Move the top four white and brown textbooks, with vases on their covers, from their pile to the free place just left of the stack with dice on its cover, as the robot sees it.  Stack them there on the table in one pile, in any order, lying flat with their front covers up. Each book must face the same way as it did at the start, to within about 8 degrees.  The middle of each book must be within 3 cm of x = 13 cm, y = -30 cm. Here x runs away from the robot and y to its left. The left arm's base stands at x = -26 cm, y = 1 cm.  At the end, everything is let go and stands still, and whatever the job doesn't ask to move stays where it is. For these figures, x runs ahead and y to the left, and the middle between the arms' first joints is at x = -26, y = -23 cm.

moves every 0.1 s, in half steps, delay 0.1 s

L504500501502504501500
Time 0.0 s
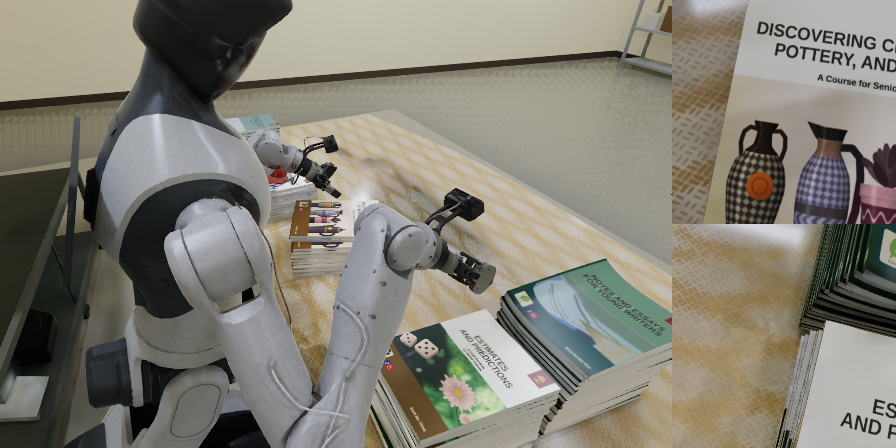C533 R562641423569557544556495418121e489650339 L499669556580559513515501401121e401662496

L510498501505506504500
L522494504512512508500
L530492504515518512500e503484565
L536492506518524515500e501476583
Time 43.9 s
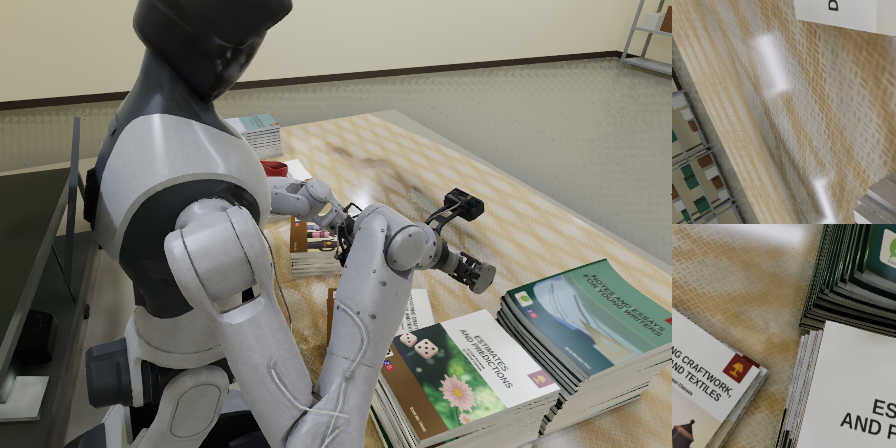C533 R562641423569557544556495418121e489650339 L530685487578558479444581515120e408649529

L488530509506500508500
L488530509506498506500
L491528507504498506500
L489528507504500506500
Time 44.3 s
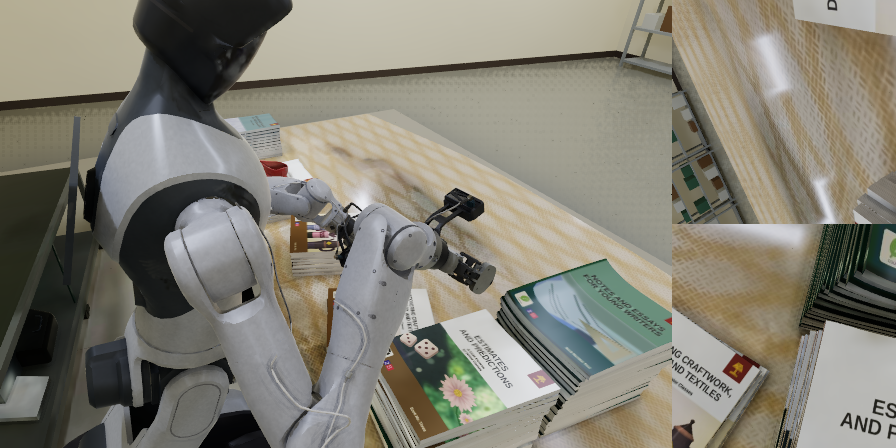C533 R562641423569557544556495418121e489650339 L530685488578559479443581516120e408648529

L489528507504500508500
L489530507506500508500
L489530507506500506500
L491528507504498506500
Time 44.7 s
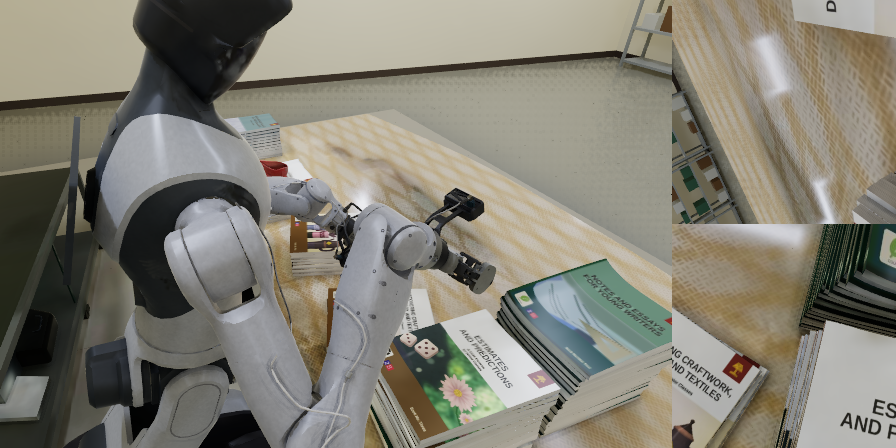C533 R562641423569557544556495418121e489650339 L530685488578559479443581516120e408648529

L489528507504498508500
L489530507504500508500
L488530509504500506500
L490528509506498506500
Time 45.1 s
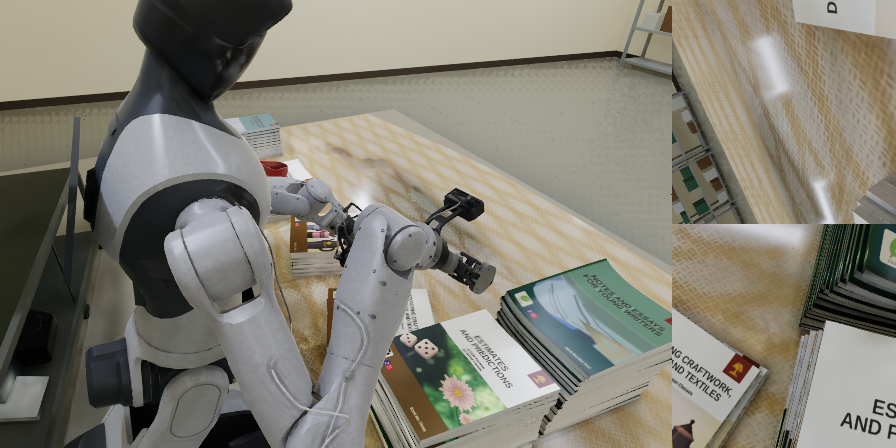C533 R562641423569557544556495418121e489650339 L530685487578559478443581515120e408649529

L488530509506498506500
L489530507504500506500
L489530507504500508500
L488530509506500508500
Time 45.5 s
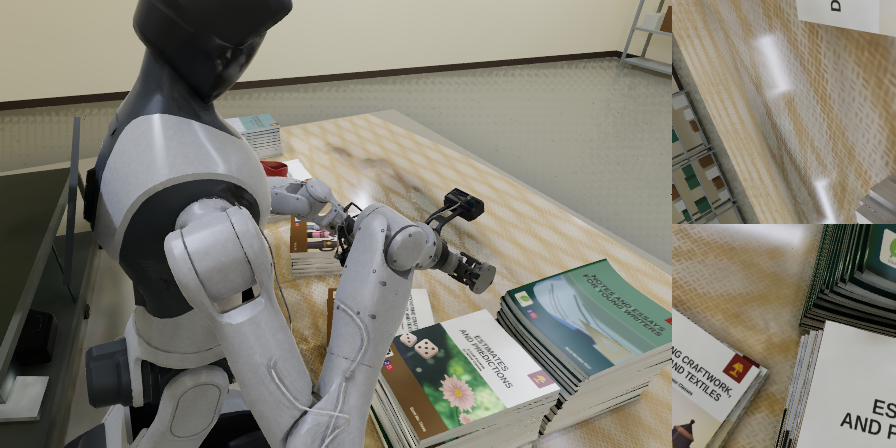C533 R562641423569557544556495418121e489650339 L530685487578558478444581515120e408649529

L489530507506498508500
L489528507504498506500
L489528507504500506500
L489530507504500508500
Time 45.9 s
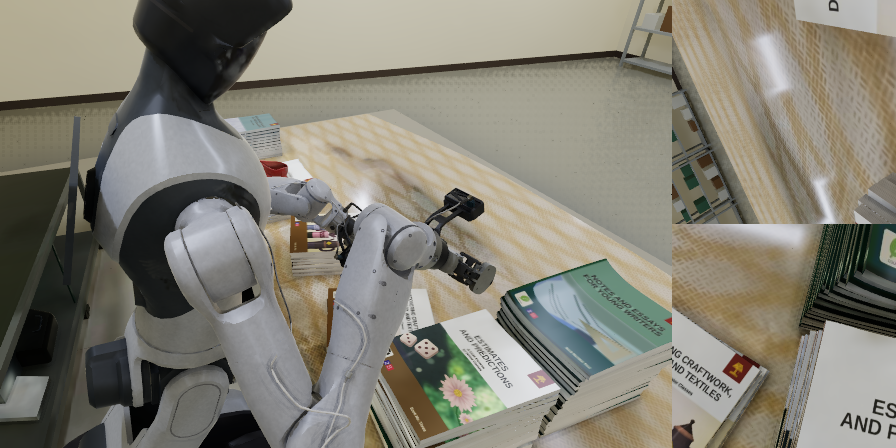C533 R562641423569557544556495418121e489650339 L530685487578559479444581515120e408649529

L488530509506500508500
L490528509506500506500
L491528507504500506500
L489528507504498506500
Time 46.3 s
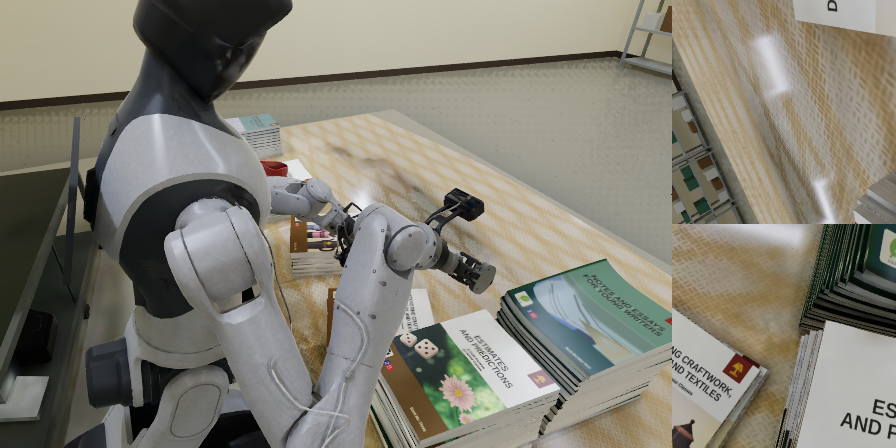C533 R562641423569557544556495418121e489650339 L530685487578559478443581516120e408648529

L488530509506498508500
L489530507506500508500
L489528507504500506500
L491528507504500506500
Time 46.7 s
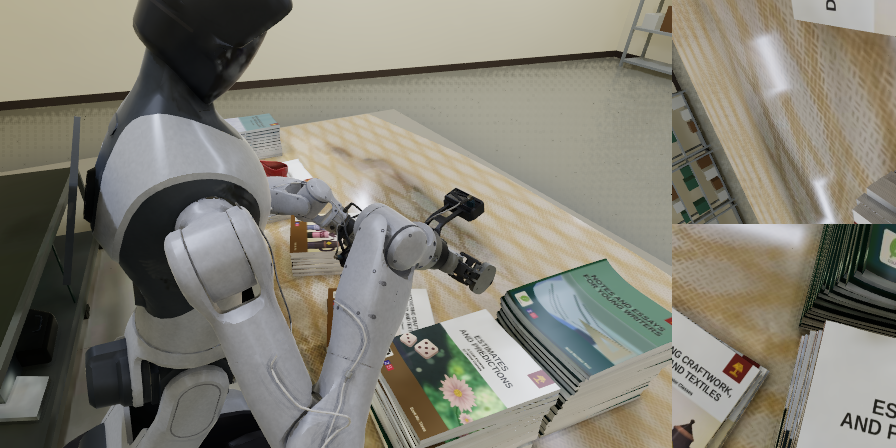C533 R562641423569557544556495418121e489650339 L530685488578559479443581516120e408649529

L489530507504498506500
L489530507504498508500
L489530507506500508500
L489530507506500506500
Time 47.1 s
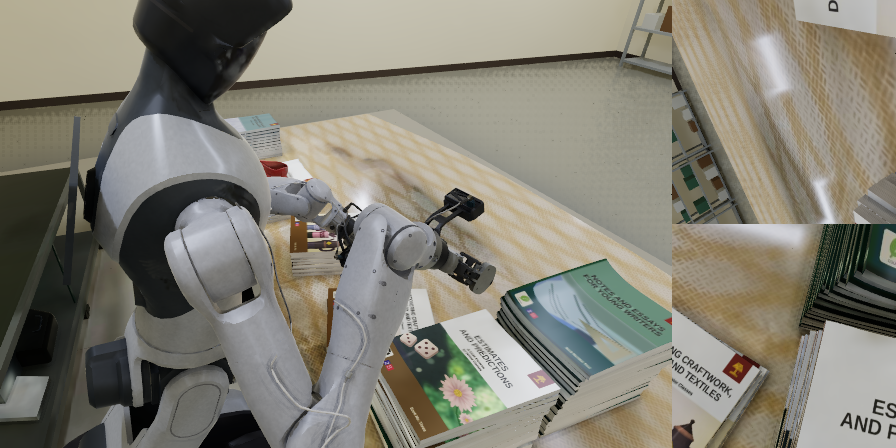C533 R562641423569557544556495418121e489650339 L530685487578559479443581515120e408649529

L491528507504500506500
L489530507504500508500
L488530509506498508500
L488530509506498506500
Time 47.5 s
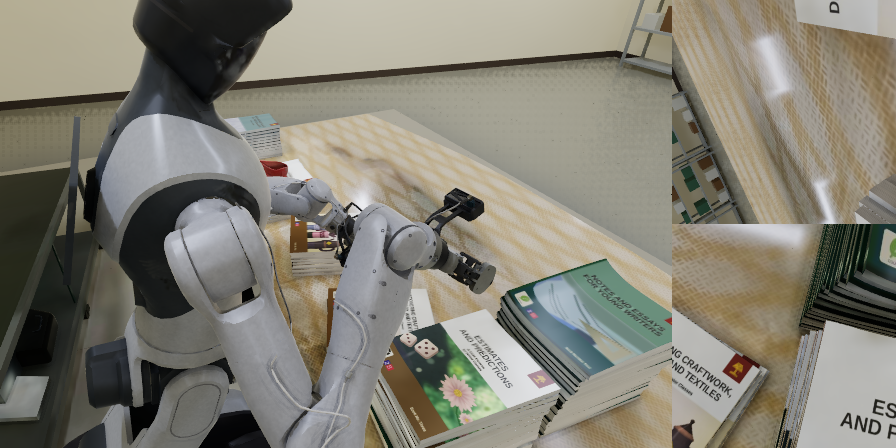C533 R562641423569557544556495418121e489650339 L530685487578559478443581515120e408649529

L489528507504500506500
L489528507504500506500
L488530509504500508500
L488530509504498508500
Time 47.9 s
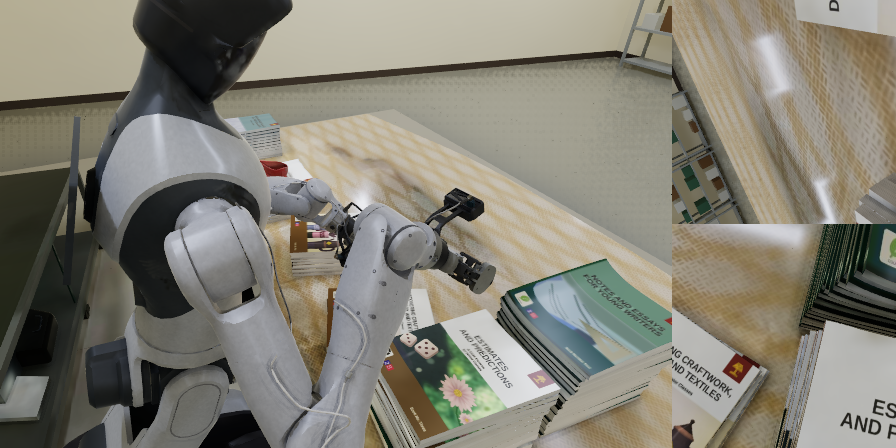C533 R562641423569557544556495418121e489650339 L530685487578559478444581516120e408648529

L488530509506498506500
L488530509506498506500
L489530507504500508500
L490530505504500508500
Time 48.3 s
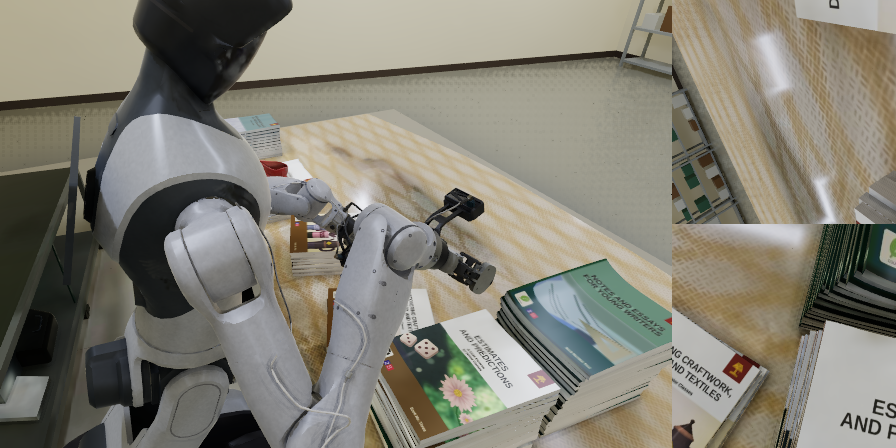C533 R562641423569557544556495418121e489650339 L530685488578558479444581515120e408649529

L489530507504500506500
L489528507506500506500
L489530507506500508500
L489530507506498508500
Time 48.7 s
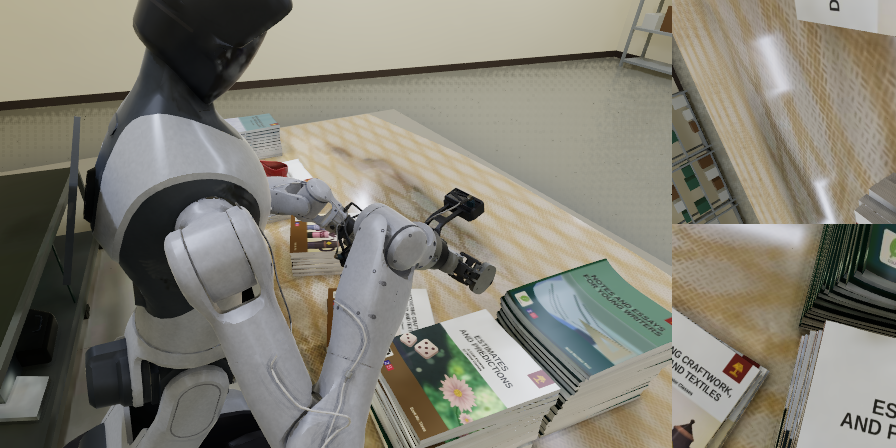C533 R562641423569557544556495418121e489650339 L530685488578559479444581515120e408648529

L489528507504498506500
L489528507504500506500
L489530507504500508500
L489530507504500508500
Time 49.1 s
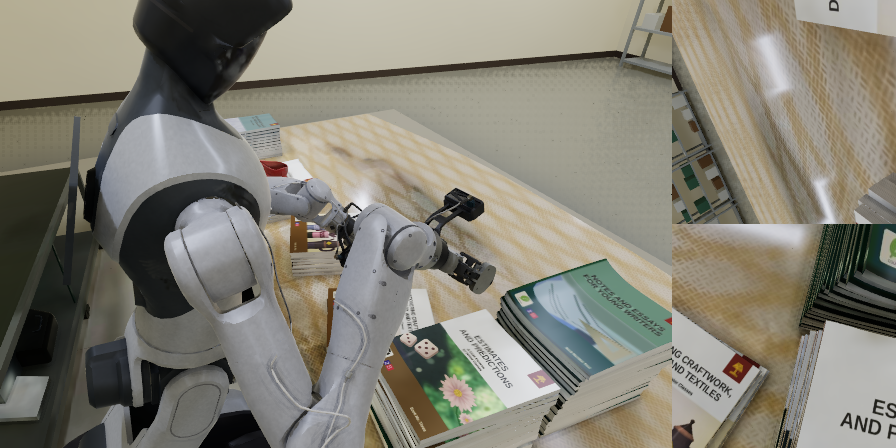C533 R562641423569557544556495418121e489650339 L530685487578558479444581515120e408649529

L489530507506500506500
L488528509506498506500
L488528509504498506500
L489530507504500508500
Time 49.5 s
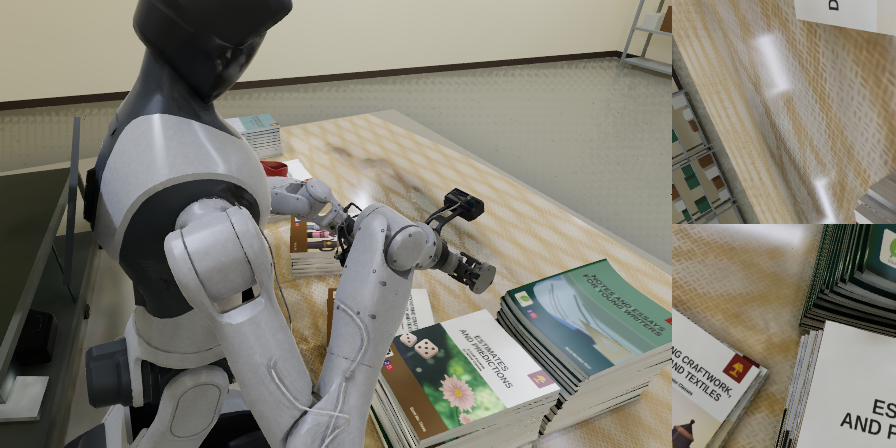C533 R562641423569557544556495418121e489650339 L530685488578558479444581516120e408649529

L489530507504500508500
L490530509506500508500
L490528509506498506500
L490528509504498506500
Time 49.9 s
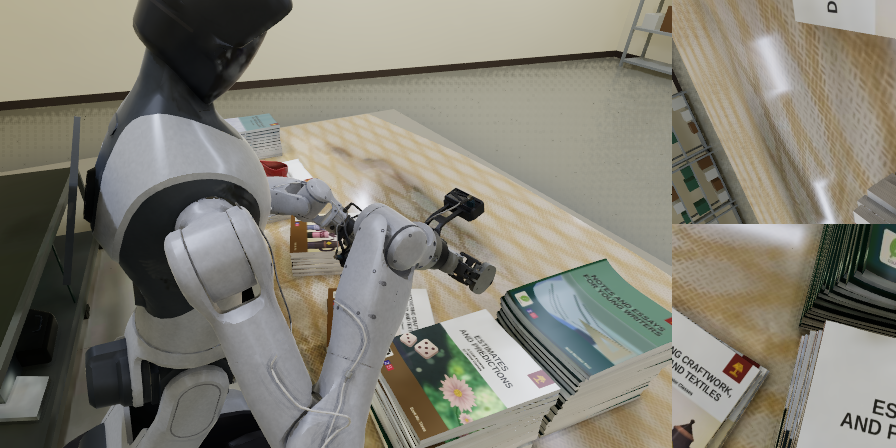C533 R562641423569557544556495418121e489650339 L530685487578559479443581516120e408649529

L489530507504500506500
L489530507504500508500
L488530509506498508500
L488530509506498508500
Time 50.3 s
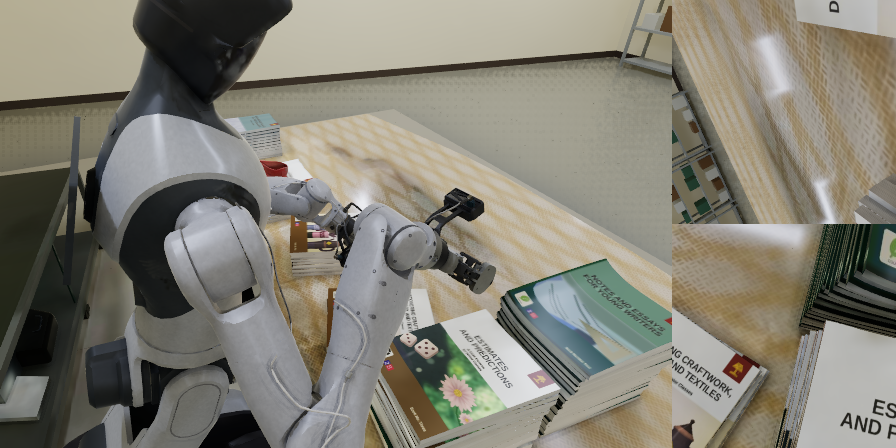C533 R562641423569557544556495418121e489650339 L530685487578559478443581515120e408649529

L491528507504500506500
L491528507504500506500
L488528509504500506500
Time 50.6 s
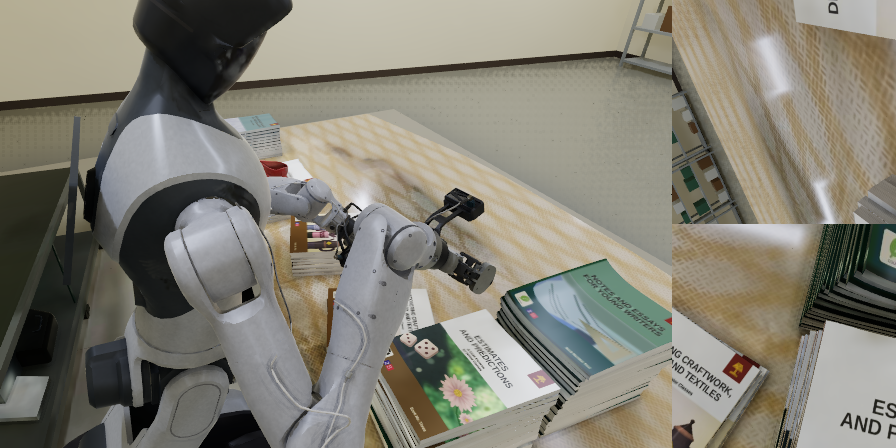C533 R562641423569557544556495418121e489650339 L530685487578558478444581515120e408649529

done
